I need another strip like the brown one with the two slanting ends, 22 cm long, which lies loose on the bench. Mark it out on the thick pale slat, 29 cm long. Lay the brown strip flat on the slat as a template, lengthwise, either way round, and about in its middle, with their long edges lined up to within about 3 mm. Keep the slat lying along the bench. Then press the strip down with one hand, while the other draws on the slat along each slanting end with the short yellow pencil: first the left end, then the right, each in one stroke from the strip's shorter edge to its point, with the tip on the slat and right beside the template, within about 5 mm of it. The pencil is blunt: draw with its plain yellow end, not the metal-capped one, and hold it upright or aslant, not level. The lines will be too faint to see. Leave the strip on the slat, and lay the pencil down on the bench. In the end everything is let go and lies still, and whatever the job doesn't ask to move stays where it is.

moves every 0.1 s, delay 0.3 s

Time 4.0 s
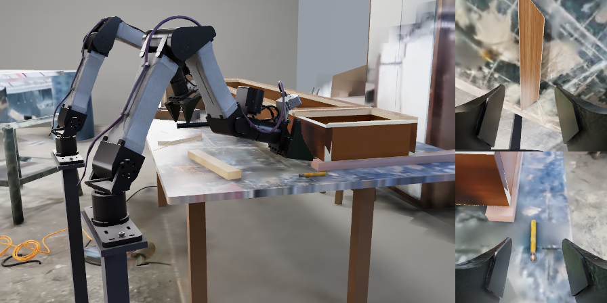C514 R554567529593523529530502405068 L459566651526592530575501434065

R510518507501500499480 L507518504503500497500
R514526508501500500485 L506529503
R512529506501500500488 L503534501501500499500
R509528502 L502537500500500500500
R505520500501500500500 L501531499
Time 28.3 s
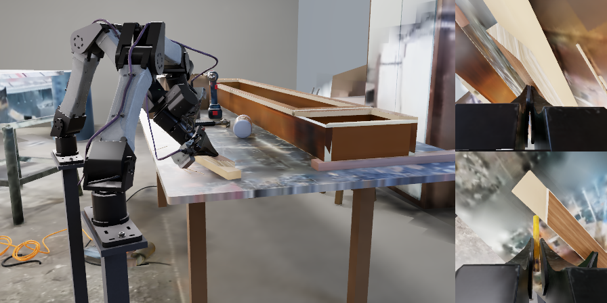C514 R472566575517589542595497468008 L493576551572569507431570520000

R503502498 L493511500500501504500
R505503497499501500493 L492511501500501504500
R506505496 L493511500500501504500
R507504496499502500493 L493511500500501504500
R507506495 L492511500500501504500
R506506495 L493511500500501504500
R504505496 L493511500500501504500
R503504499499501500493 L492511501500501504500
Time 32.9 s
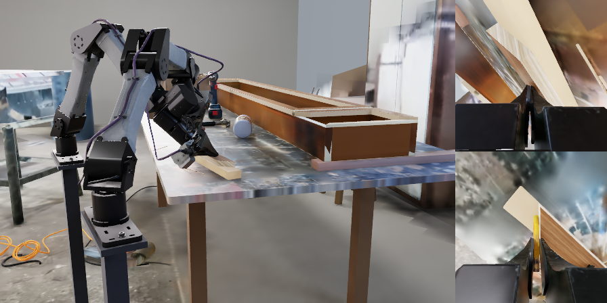C514 R476569579519588544594497465008 L493576551572569507431570520000

R502502507 L493511500500501504500
R502502508501500501493 L493511500500501504500
R502501509 L493511501500501504500
R502501508501500500493 L493511501500501504500
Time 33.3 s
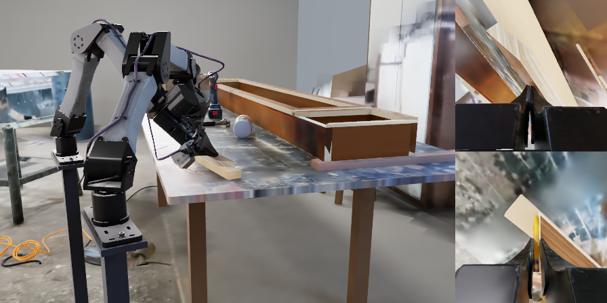C514 R477569582520587545594497465008 L493576551572569507431570520000

R501501508 L493511500500501504500
R501501507501500500493 L493511500500501504500
R501501508 L493511500500501504500
R500498506 L493511501500501504500
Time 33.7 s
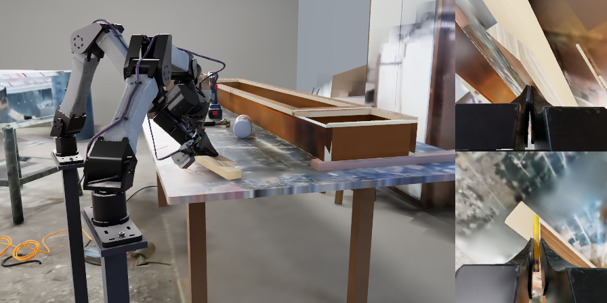C514 R478570584520586547594497465008 L493576551572569507431570520000

R498494505501499501493 L492511501500500504500
R497490504 L493511501500500504500
R496488504502499501493 L493511501500500504500
R495483505503499501493 L493511501500500504500
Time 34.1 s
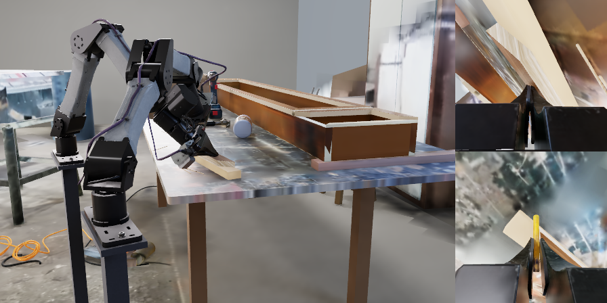C514 R479572586521586547593497464008 L493576551572569507431570520000

R495478505504499501493 L493511501500500504500
R494470506505498500493 L493511501500500504500
R493461506507498500493 L493511501500500504500
R489449506510498503493 L493511501500500504500
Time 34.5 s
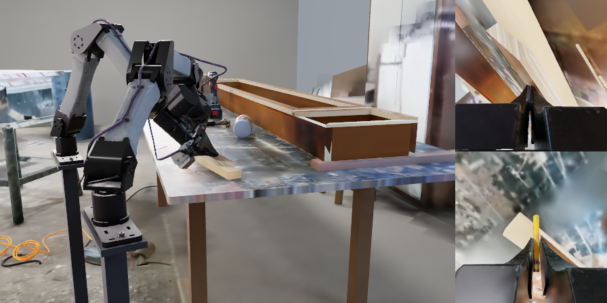C514 R479572587521585548593497464008 L493576551572569507431570520000

R484438506512498505493 L493511501500500504500
R497435490513505514493 L493511501500500504500
R510432475513513523493 L493511501500500504500
R526436458510524529493 L493511501500500504500
R535445451508531532493 L493511501500500504500
R533459442502535532493 L492511501500500504500
R520468440499535534493 L492511501500500504500
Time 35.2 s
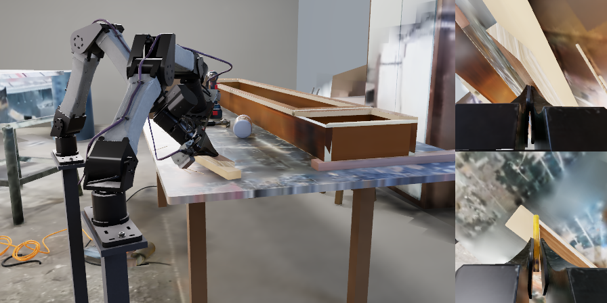C514 R483565582512585551588515455008 L493576550572569506431570520000

R506469443498534535493 L492511502500500504500
R499467445497534534493 L492511502500500504500
R493466444496533535493 L492511501500500504500
R492466441495533535493 L492511501500500504500
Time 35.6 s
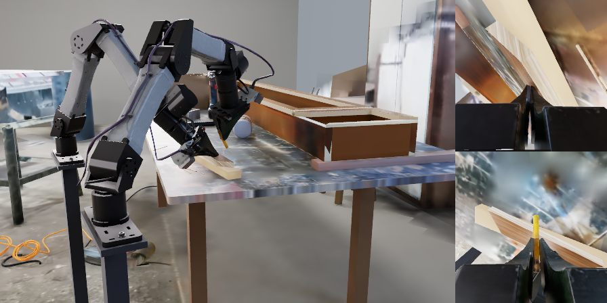C514 R501565560506590542551534421008 L493576550572569507431570520000

R489469439493531534493 L492511501500500504500
R485472439492528533493 L492511502500500504500
R480476450493522529493 L492511501500500504500
R477478459494518525493 L492511501500500504500
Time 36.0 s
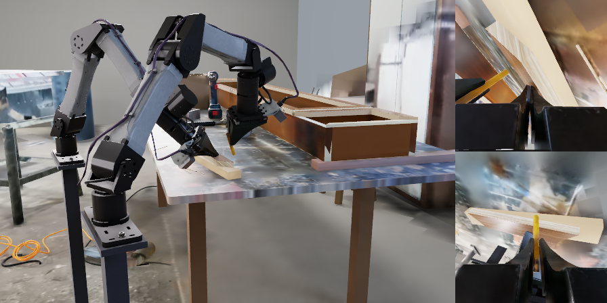C514 R506565544494593536515536408008 L493576550572569507431570520000

R475481480497510518493 L492511501500500504500
R474482495498504514493 L492511502500500504500
R476482508500500510493 L492511502500500504500
R478486511500498509493 L493511501500500504500
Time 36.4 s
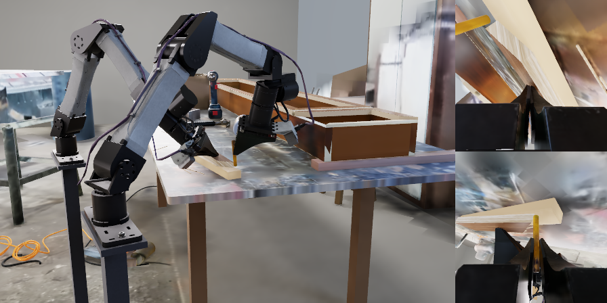C514 R506569529479594528487526404008 L493576550572569507431570521000

R478489514500497508493 L492511502500500504500
R478490514500497508493 L492511501500500504500
R478489512500497507493 L492511502500500504500
R479490511499497507493 L492511501500500504500
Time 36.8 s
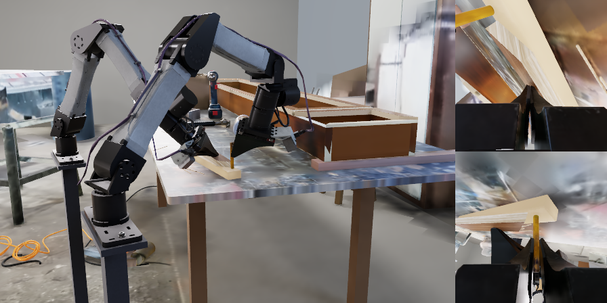C514 R505570530477593528486526404008 L493576550572569507431570521000

R480490508499498507493 L492511501500500504500
R481489506499499506493 L492511502500500504500
R482490505499499506493 L492511502500500504500
R482490505499499506493 L492511501500500504500
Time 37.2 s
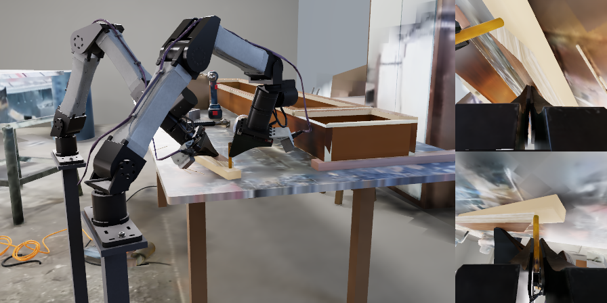C514 R503570532475593529488526404008 L493576550572569507431570521000

R482490505499499506493 L492511501500500504500
R484490504499499506493 L492511502500500504500
R487490502499500505493 L492511502500500504500
R490490501499500504493 L492511501500500504500
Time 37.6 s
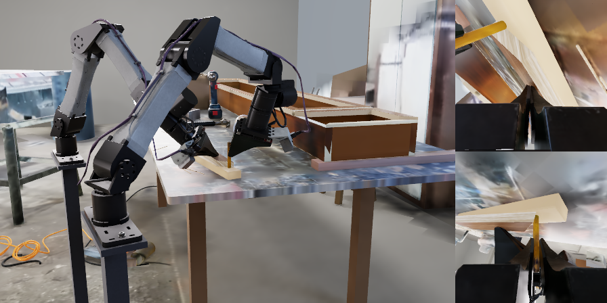C514 R502570533475593528488526404008 L493576550572569507431570521000

R494491499499500503493 L492511502500500504500
R497492499 L492511502500500504500
R499496499 L492511501500500504500
R499499498 L492511501500500504500
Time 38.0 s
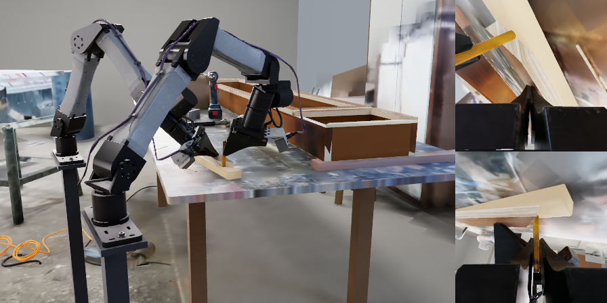C514 R499568534471592527488524404008 L493576550572569507431570521000

L493511502500500504500
L492511502500500504500
L492511501500500504500
L492511501500500504500
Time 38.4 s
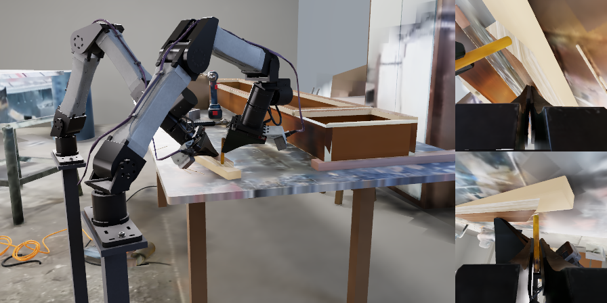C514 R499568534470592526487524404008 L493576550572569507431570521000

R499495497500500500493 L496501501500500502500
R496491493499500501493 L500492500500500500500
R498480489499498499493 L500484500
R501470486499496496493 L500476500
R512462485503489483493 L500466500
R523459484506482470493 L501457500
R528457479507476461493 L496455501496498502519
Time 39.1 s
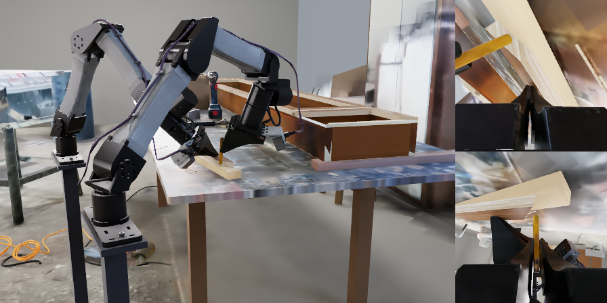C514 R497566532468591524487521403008 L492576550571570507430568521000

R532457477507474455493 L493454501493496504519
R534463478506473453493 L496455502486492508525
R536467481505472452493 L499459504481488511511
R535470484503473454493 L509454505476483510515
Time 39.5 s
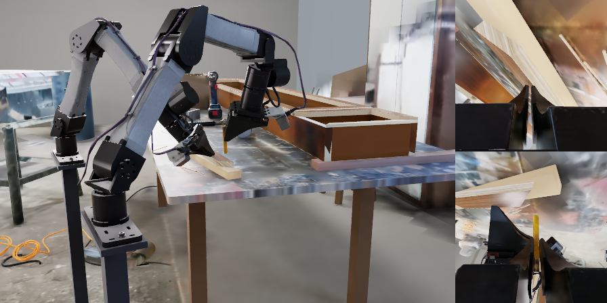C514 R502554526490596525513527404008 L486576550558581506420555522020

R534469486503475456493 L513458510474480511509
R531470489503479462493 L512469512474479514514
R528471491503483466493 L508477511475481517509
R525475496503488473493 L509478510476482516513
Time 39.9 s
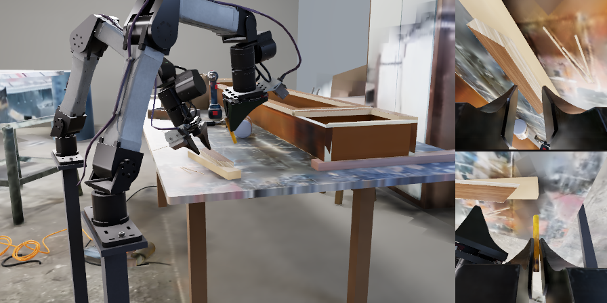C514 R506549519512596527541520411008 L484571550542591496409542503036

R520480498503491478493 L511475509477483514509
R518482502503494483493 L515473509480484510511
R516484503503496485493 L517473510482486507507
R515484504504498486493 L519475509486489503507
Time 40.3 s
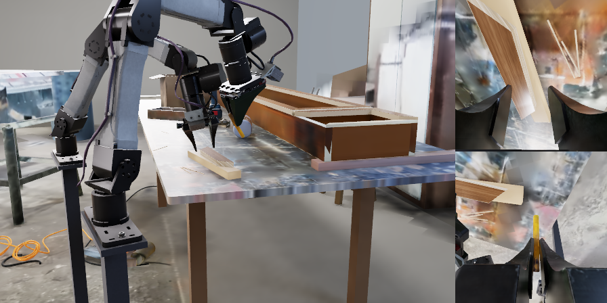C514 R509545515525592530556511418008 L483571553517596478404511476054

R514484505504498487493 L521476510490491499500
R514484504505499488493 L521476509493494495500
R514484504505499488493 L522476508496495492500
R512485504505499489493 L522475508498496490500
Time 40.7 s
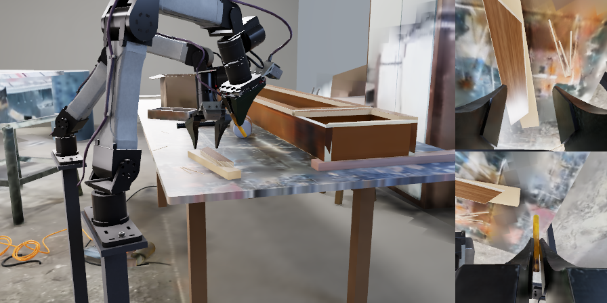C514 R509545515526592529557509419008 L484571554507594468406495465061

R510489505504499492493 L523475508499497488500
R508494505502500495493 L524476508499498487500
R505499504 L524477509500498487500
R502501503 L525477509500498487500
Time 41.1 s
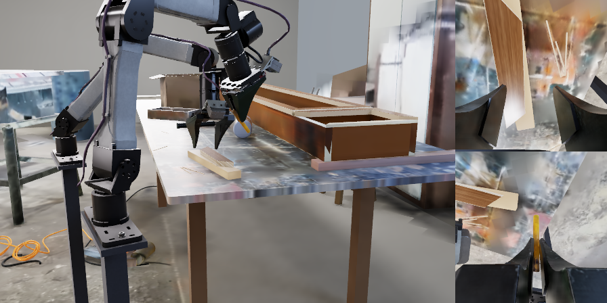C514 R512541515534588533559507420008 L483571554503593464408489463062

R500502502 L523478508500498487500
R500502501 L519482505501499489500
R500502501 L514486503501500491500
R500502500 L511486501501500492500
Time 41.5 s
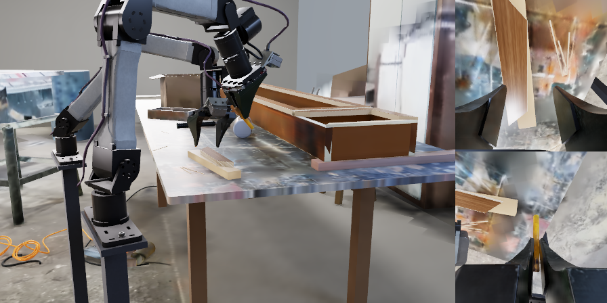C514 R513540516536587533559506420008 L486569556508593463408492461062

R500502500 L508487501501500494500
R500502500 L506488502501500495500
R500502500 L503492501501500497500
R500502500 L501498501
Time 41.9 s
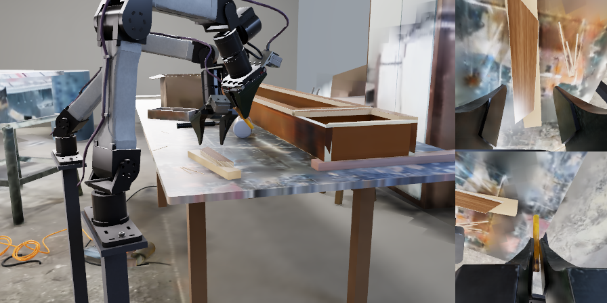C514 R513540516536587533559506420008 L488567556512592463408496461062

R500502500
R500502500 L499502500
R500502500 L499502500
L499502500
